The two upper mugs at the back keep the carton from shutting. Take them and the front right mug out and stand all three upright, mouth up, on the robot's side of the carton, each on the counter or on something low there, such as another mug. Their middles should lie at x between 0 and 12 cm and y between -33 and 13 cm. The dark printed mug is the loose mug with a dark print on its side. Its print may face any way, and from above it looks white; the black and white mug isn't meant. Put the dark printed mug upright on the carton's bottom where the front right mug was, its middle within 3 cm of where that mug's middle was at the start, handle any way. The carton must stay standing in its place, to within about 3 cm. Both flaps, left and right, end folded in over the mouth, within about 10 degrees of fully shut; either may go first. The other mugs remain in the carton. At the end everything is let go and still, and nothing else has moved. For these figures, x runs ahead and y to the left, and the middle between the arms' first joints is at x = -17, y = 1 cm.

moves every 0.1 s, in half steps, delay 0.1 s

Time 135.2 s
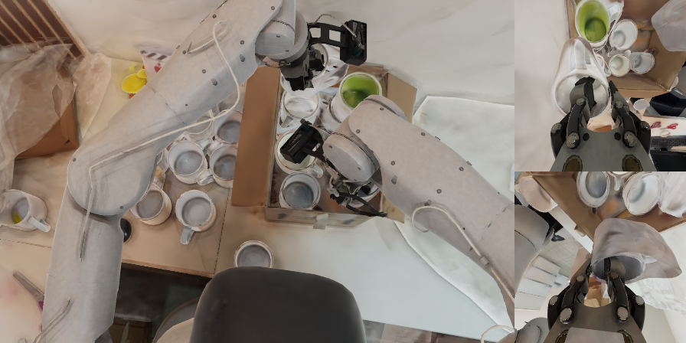C579 R541736286506599487564507577021e585646238 L524733338532595499497500400020e451676282

R503482504504494497490
R500488500
R498494498
Re489490494
Re489490494
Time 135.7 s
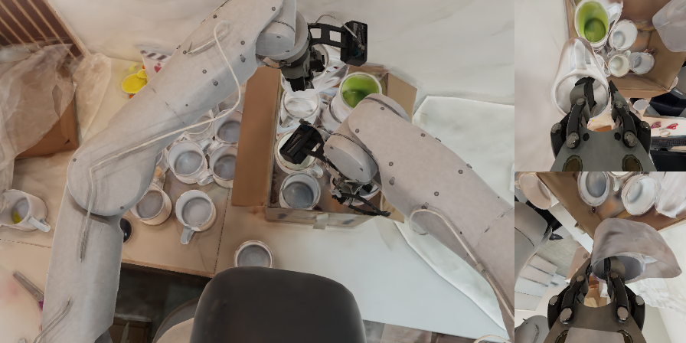C579 R541734286506599488562505578021e583643236 L525733338532595499497500400020e451676282

hold
hold
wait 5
R517502483500496502490
R534500465500490502490
R548498454500488500490 L500500476500504500490
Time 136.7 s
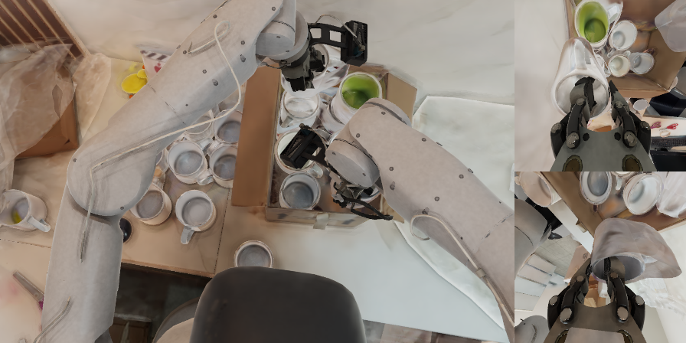C579 R543734284506599488559506580021e583641233 L525733338532595499497500400020e450676282

R548498454500486500490e531480447 L497500454500508500490
R550498452500486500490e528480444 L495500440500510500490
R552496452502486500490 L494500434500508500490
R550498450500486500490 L495500432500510500490
R550500450500486502490 L495498432502512500490
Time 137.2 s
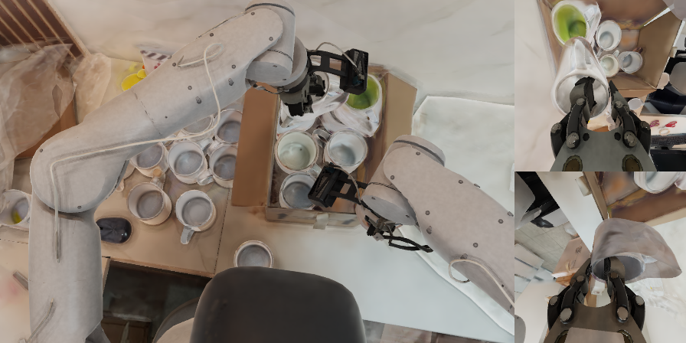C579 R555733272508599489548506588021e592638221 L524733325532595496491499400020e440673282

R550502450500486502490 L497496431502510500490e464478494
R548502450500486502490e533500437 L497496431500510500490e470478493
R544516453500484500490e526502444 L496500434500510502490
R545526457502484500490 L494500434500510500490
R537540459500484502490 L495498432500510500490
